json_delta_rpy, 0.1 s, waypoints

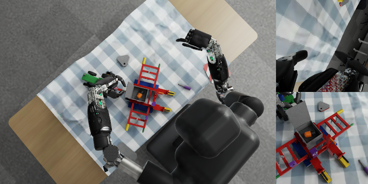R 393 -285 141, 65 33 -69, 54 44 72, 50, tips 15 12 146, -2 86 141, -2 40 81, -17 39 79, -33 39 78. L 420 79 163, -72 -45 -54, 53 -85 0, 15, tips 4 33 145, 19 74 135, 14 40 79, 28 40 75, 44 41 72. Camera 292 112 1104, 7 -7 -99, -70 -72 0

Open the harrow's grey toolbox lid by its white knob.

{"right": {"position": {"x": 0.3, "y": -0.1, "z": -0.4}, "rotation": {"roll": 0.0, "pitch": -0.1, "yaw": 0.0}, "grip": 0.49, "thumb": {"thumb_x": -0.1, "thumb_y": -1.0, "thumb_z": 0.0}, "index": {"index_x": 0.0, "index_y": 0.4, "index_z": 0.0}}, "left": {"position": {"x": 0.0, "y": 0.0, "z": -2.0}, "rotation": {"roll": 0.1, "pitch": 0.2, "yaw": 0.2}, "grip": 0.33, "thumb": {"thumb_x": 0.2, "thumb_y": -1.1, "thumb_z": 0.3}, "index": {"index_x": 0.1, "index_y": 0.4, "index_z": 0.1}}}
